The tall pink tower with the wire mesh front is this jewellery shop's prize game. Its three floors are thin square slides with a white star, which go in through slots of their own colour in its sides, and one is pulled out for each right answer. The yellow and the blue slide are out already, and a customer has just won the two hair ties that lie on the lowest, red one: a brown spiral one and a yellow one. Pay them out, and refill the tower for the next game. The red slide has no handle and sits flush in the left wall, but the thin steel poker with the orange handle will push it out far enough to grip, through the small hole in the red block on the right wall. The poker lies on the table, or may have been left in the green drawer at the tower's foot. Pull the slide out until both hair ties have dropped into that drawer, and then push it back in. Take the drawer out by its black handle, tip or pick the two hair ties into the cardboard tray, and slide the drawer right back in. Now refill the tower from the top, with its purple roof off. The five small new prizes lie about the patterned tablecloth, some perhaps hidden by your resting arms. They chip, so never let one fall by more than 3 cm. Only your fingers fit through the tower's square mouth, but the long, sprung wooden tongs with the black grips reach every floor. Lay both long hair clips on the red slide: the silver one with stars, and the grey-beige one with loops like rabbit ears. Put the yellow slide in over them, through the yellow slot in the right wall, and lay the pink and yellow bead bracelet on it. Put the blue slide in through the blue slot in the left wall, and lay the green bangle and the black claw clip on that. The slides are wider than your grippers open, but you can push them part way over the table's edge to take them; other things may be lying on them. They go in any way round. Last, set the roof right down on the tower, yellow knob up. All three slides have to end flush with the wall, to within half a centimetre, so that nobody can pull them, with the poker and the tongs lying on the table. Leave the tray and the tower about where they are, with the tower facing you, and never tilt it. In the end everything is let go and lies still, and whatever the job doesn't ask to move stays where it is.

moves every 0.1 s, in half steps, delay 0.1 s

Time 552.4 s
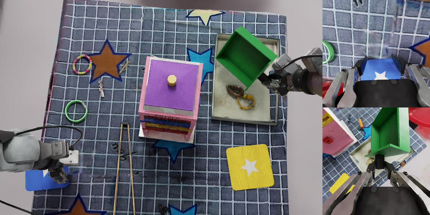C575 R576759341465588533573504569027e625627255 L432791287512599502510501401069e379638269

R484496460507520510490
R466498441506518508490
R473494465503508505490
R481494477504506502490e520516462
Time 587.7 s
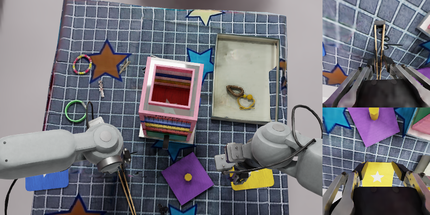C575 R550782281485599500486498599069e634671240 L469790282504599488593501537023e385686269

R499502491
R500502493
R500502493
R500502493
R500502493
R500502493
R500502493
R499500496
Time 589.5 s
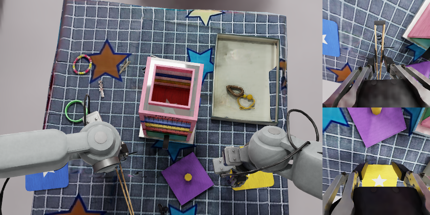C575 R550789279485599499487499599069e633674241 L468776288501600499594500535023e382680269

R506524501 L493446553527508503490
R504522502 L493452546524506503490
R508512502 L493454549524506503490
R512504504 L489452551527508503490e493460507
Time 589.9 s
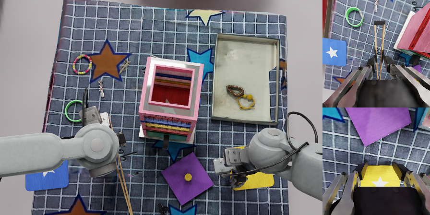C575 R551793279484599499488499599069e633675241 L466765299498598519596496529023e381674270

R515502504 L491454547525508505490e494456509
R526502506502508499500 L490454548525508505490
R536502509502514499500 L489452551527508503490
R537502511500516500500 L489456547524506503490
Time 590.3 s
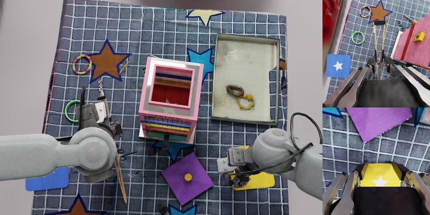C575 R554793279484599500491498600069e634674239 L464756309497593535597494523023e380669270

R536500514500516500500 L490458546525506505490
R542500515502518499500 L489454551528508505490e494474499
R538500513502516499500 L491460543522506504490e494472499
R537502511501516497500 L489458547525506505490
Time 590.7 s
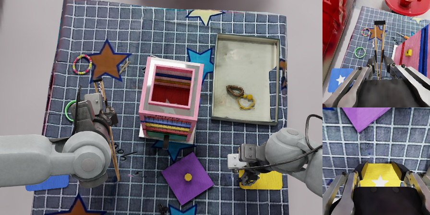C575 R561793281484599502503499600069e636672234 L462748319497585552598493517023e378665269

R542502512501518497500 L489456554528508505490
R542502512501518497500 L491464543522506504490
R544504511501518497500 L490464546522506504490
R545504512502518499500 L489460554527508503490
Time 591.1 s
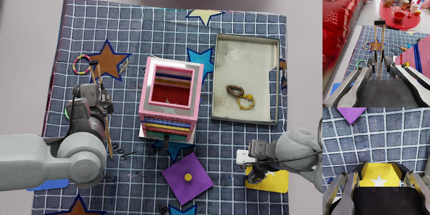C575 R567793283485599503514499599069e637670231 L460739329497574567599494511023e376662267

R544504511501516497500 L487466548522506504490
R532504507501510497500 L486468546523506506490
R522506504 L487460555528508505490
R518506502 L485470545522504504490
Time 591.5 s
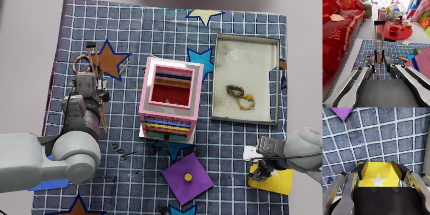C575 R570792284484599505522499598069e638668228 L458730341500557582600496503023e374661264

R517506503e500492507 L485470542521504502490
R517506503e500490507 L491472540521506502490
R518506502 L486478536518504505490
R516506501 L491484528514502503490
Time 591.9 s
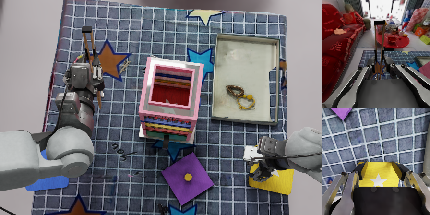C575 R571792284484599505522499598069e638667229 L456724350502544590600498499023e373661262

R516506501 L494488519508500502490
R516506501 L496500515507502503490
R516506501 L497506517508504502490e499516496
R516506501 L495512513507502500490e499518496
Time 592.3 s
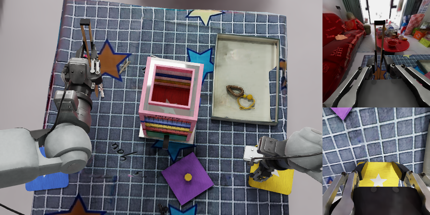C575 R571792284484599505522499598069e638667229 L455723353503539592600500497023e373661262

R516506501 L492510513506500501490
R516506501 L497508514506500501490
R516506501 L499508513506502501490
R516506501 L498510511506502501490
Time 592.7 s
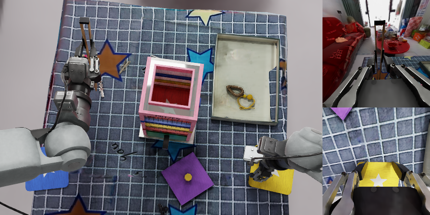C575 R571792284484599505522499598069e638667229 L454725356503535594600500496023e373664262

R516506501 L497506507
R516506501 L501504502
R516506501
R516506501
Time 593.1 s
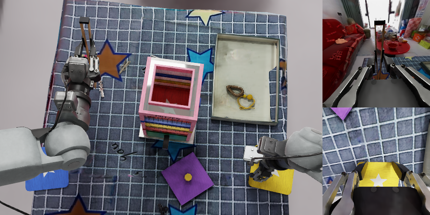C575 R571792284484599505522499598070e638667229 L454726357504533594600501496023e374664263

R516506501
R516506501
R516506501
R516506501
R516506501
R516506501
R516506501
R516506501
R516506501
R521506502 L500500500500500500514
R527504501 L500500500500500500509
R527504501 L500500500500500500506
R529504499
R527504501
